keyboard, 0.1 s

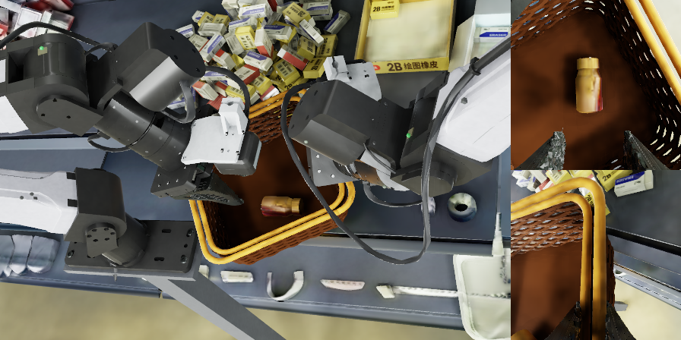R -150 625 406, -52 63 57, 85 47 24, 13. L -254 593 357, 38 92 -11, -23 -2 -97, 38. Camera 699, -31 81 50, 93 36 0

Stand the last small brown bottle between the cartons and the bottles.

R> x13 L> f1
